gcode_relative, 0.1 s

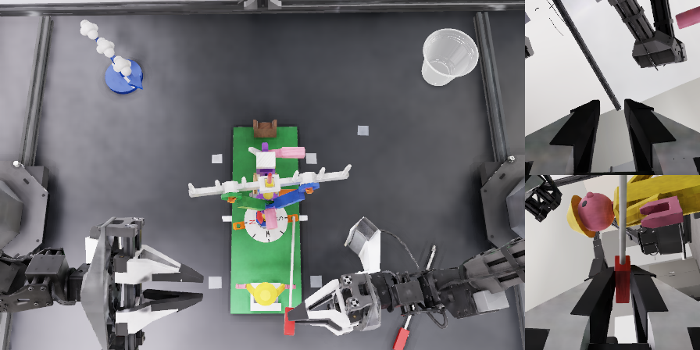R -162 -45 124, -15 99 6, -24 2 -97, 9. L -129 78 270, -3 -100 -5, 90 -5 44, 18. Camera -156 -7 800, 29 1 -96, -1 -100 -1

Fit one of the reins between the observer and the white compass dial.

T1 G91 G1 X-0.2 Y0.1 Z-0.5 A0.0 B0.0 C0.0 S0.0
T2 G91 G1 X0.0 Y0.0 Z0.0 A0.0 B0.0 C0.0 S18.1
